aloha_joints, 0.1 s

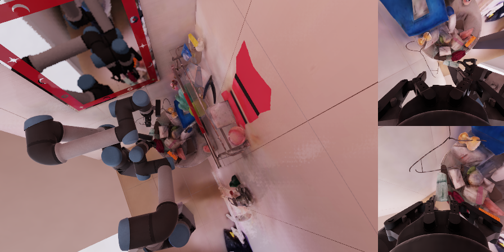R joints -122 -74 120 -161 -99 22, 228 243 128, 36 28 -89, 57 -82 -3, 35. L joints -205 -116 116 -88 -90 17, 326 300 313, -2 1 -100, -67 -74 0, 85. Camera 214 -149 1527, 19 20 -96, 72 -69 0
[-3.577, -2.031, 2.029, -1.544, -1.569, 0.298, 1.00, -2.128, -1.294, 2.093, -2.815, -1.727, 0.380, 0.42]

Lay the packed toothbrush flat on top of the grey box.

[-3.577, -2.031, 2.029, -1.544, -1.569, 0.298, 1.00, -2.157, -1.361, 2.130, -2.783, -1.719, 0.326, 0.00]
